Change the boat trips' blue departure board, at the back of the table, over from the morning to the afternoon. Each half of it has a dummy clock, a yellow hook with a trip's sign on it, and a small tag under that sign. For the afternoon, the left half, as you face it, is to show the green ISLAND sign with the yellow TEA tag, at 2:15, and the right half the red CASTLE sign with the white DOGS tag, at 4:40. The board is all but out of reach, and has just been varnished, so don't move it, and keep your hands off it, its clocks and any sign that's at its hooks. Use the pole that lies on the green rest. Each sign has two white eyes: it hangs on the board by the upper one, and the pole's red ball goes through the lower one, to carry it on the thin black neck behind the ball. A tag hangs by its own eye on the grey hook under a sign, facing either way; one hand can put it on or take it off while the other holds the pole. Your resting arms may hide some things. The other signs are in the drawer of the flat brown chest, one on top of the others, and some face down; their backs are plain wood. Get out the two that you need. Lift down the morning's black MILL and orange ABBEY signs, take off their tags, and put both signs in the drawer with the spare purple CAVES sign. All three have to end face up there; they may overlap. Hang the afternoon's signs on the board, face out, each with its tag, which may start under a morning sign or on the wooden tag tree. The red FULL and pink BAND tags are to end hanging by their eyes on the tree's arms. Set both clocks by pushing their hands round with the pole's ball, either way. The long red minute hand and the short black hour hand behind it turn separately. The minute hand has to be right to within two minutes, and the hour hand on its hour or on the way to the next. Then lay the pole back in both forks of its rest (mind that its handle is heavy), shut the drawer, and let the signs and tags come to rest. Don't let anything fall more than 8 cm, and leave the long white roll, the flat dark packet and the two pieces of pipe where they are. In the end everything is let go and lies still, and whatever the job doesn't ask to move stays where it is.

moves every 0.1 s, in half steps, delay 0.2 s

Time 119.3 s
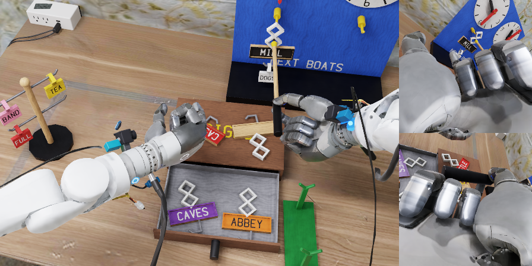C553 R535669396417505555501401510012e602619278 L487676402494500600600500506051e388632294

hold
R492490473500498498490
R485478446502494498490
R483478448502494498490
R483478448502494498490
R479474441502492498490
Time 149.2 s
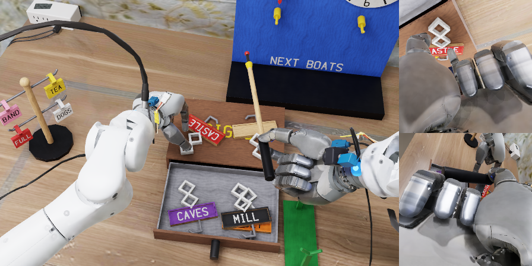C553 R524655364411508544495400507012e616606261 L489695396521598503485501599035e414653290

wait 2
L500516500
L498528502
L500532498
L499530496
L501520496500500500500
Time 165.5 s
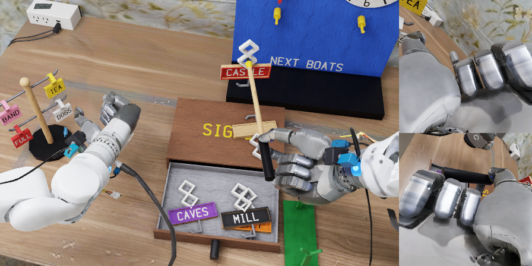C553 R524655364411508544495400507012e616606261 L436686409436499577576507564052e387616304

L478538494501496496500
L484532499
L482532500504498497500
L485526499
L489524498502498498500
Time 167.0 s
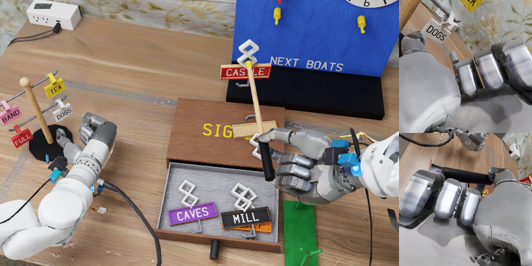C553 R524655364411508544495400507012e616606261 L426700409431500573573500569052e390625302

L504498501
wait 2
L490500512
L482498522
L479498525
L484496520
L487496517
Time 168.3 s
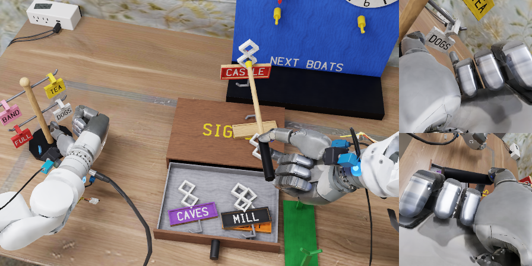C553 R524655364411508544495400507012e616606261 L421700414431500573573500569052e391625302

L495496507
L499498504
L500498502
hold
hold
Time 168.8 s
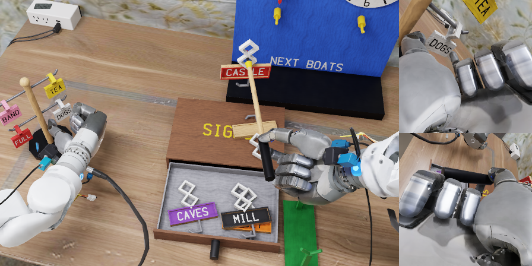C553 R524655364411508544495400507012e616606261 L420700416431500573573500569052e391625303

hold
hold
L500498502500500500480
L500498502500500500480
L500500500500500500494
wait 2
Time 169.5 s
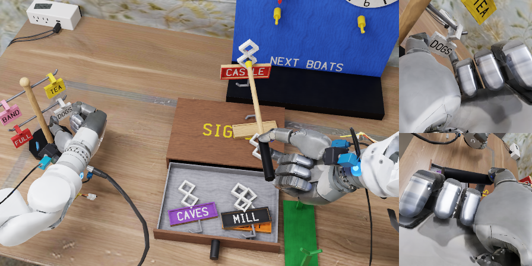C553 R524655364411508544495400507012e616606261 L420699416431500573573500569039e391625303

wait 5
L502492502500500500464
L503486504500500500464
L509484512500500500464
L512488520
L519490521
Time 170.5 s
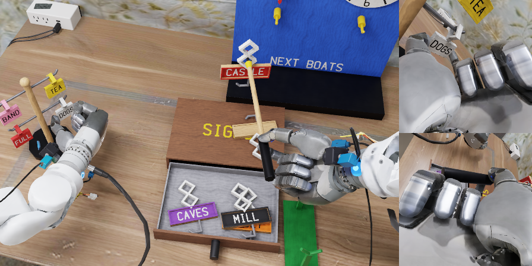C553 R524655364411508544495400507012e616606261 L421698416431500573573501569039e391624303

L518492519
L519494521
L519494525
L541494502
L557492478502502500490
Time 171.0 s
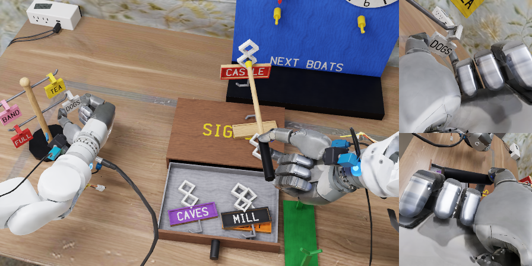C553 R524655364411508544495400507012e616606261 L426697421431500573573501569039e394625306

L565496470500506500490
L565496476498510500490
L568488484500516500490
L571484487502518500490
L569486488500516500490
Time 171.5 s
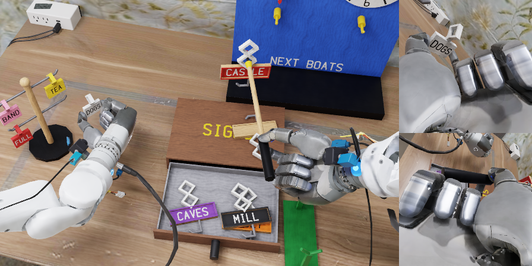C553 R524655364411508544495400507012e616606261 L442695416437500578578500563039e396625307

L571486489500516500490
L574482491500518500490
L571484489500518500490
L571484489500518500490
L571484487500518500490
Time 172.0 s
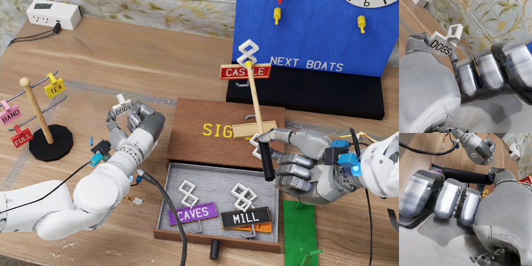C553 R524655364411508544495400507012e616606261 L458692413448500586586500552039e397624308

L571484489500518500490e507504503
L573484489500518500490e509506502
L571484487500516498490
L571486487500518498490
L571482489502518500490
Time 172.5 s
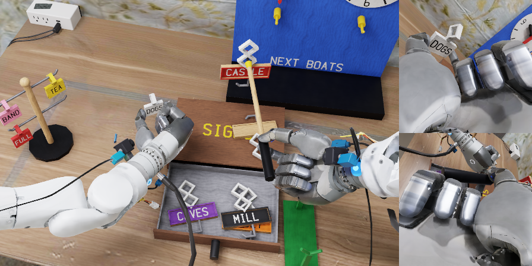C553 R524655364411508544495400507012e616606261 L477689409464501593593500536039e399624310

L569482490502518500490
L573484487500518500490
L571484489500518500490
L571482489502518500490
L569484490502516502490
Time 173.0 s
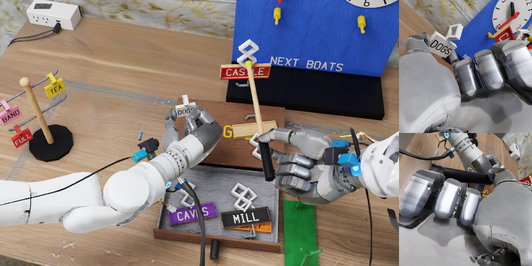C553 R524655364411508544495400507012e616606261 L493685407478501598598500522039e402624313

L562486491500514502490
L554486495500514500490
L540488498500510500490
L524494499
L514496509500504500490
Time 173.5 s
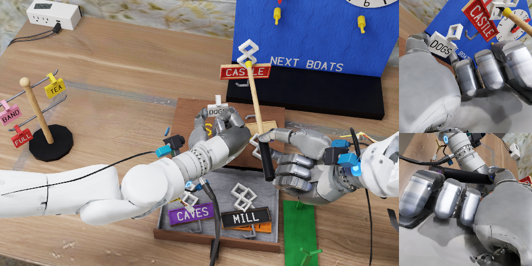C553 R524655364411508544495400507012e616606261 L508682404490501600600500510039e406624316

L510498518
L505494523
L508492519502502500490
L508494517
L506494517
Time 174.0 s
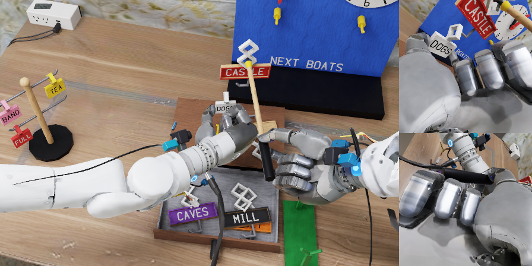C553 R524655364411508544495400507012e616606261 L511682407493501600600501507039e409624317

L508494517
L507494515
L504494509
L501494506
L501496504
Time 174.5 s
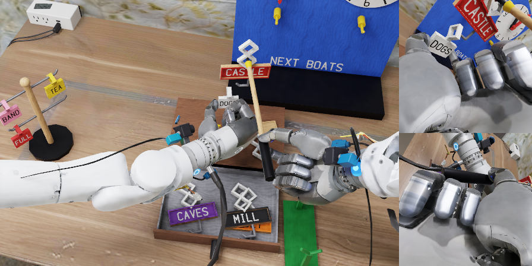C553 R524655364411508544495400507012e616606261 L512682410493501600600501507039e411624318

L500496502
L500496502
L500496502
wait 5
L504500518
L507500533502498500490
L504498528
L510500510
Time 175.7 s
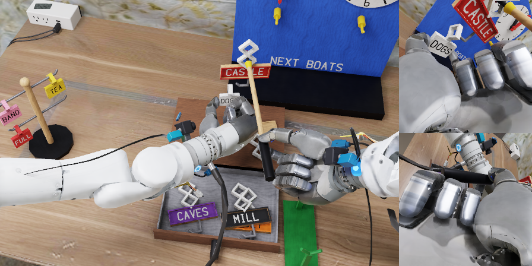C553 R524655364411508544495400507012e616606261 L513681414492500600600500508039e413624319

L517504503
L520504500
L518506500
L515506501
L513506501
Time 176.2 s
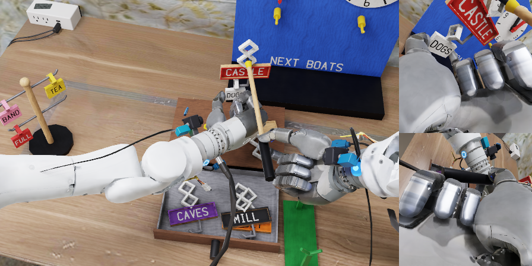C553 R524655364411508544495400507012e616606261 L516681415492499600600500508039e416625320

L511508502
L508512500
L508516498
L505516497
L504510497
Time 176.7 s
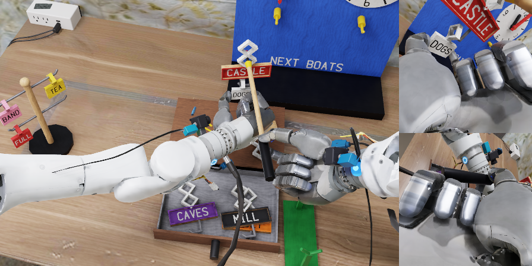C553 R524655364411508544495400507012e616606261 L519682415492499600600500508039e419626320

L500508498
L500506498
L500506498
L500504498
hold
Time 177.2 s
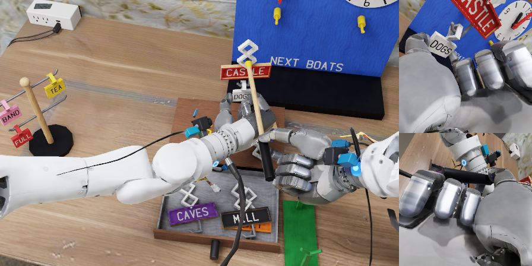C553 R524655364411508544495400507012e616606261 L520683415492499600600500508039e420627320

hold
hold
L500502500500500500516
L500500500500500500516
L500500500500500500513
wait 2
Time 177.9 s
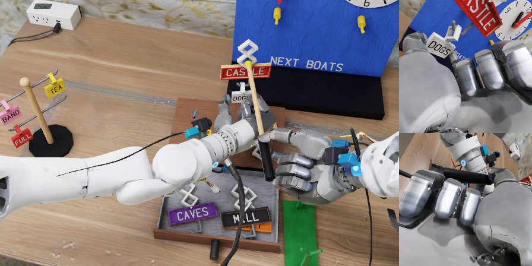C553 R524655364411508544495400507012e616606261 L520684415492499600600500508049e420627320

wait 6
R499500506 L502500479
R499500515 L504500460
R525508521500504500490 L501504457
R554516523502506498490 L498508462
R566522523500508498490 L497506468
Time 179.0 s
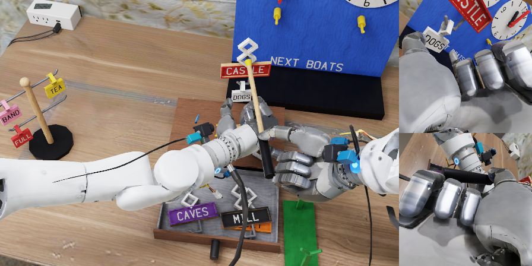C553 R527656367411508545495400507012e616606261 L521683409492499600600500508049e418627319

R566524521500508498490 L490504473
R567524519500508498490 L481502479
R565524519498508498490 L476502485
R565524519498508498490 L471500490
R566524521500508498490 L464498493
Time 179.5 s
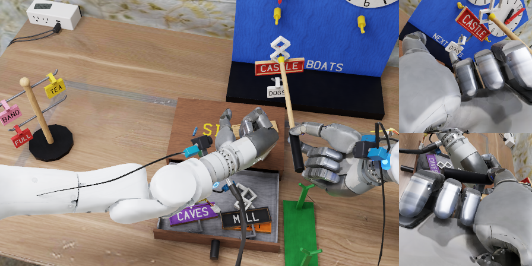C553 R542660372414509551494400507012e617605259 L519682403492499600600500508049e414626318

R565524519500508498490 L461496498
R565524519500508498490 L463492500
R568526521500510498490 L463490500
R565524519498510498490 L463490500
R563524518498508498490 L463490500500502500500
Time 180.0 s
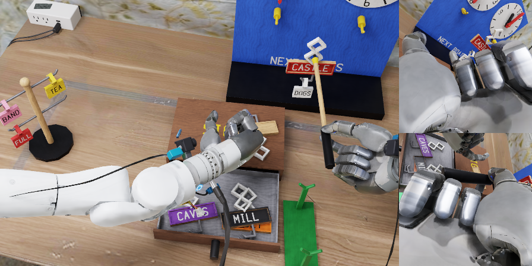C553 R558665377418510557493401507012e617605258 L511681402492500600600500508049e407624316

R566524521500508500490 L463490498
R562520522500508500490 L461490500
R552518526500506498490 L463490500
R537512529 L465490499
R528506527500504500490 L467492499
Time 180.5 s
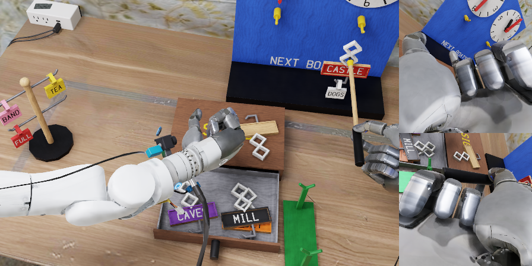C553 R574672383422511562492401509012e616606260 L502678401493500600600500507049e399620313

R520504518 L475496499
R510502518 L480496500
R504500522 L482494500
R502496520 L482494500
R502498518 L484496501
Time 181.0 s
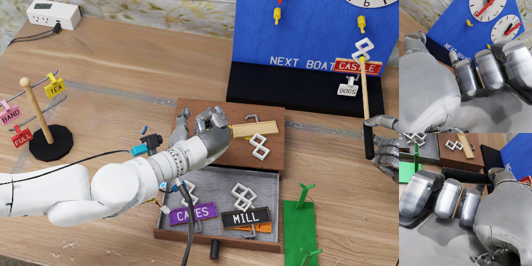C553 R578673388423512563493401509012e614607265 L497677400493500600600500507049e395618311

R501498516e491512514 L484496501
R501498516e491512514 L484496499
R501498516 L484496499500502500500
R500500510 L490498500
R499498506 L493498504
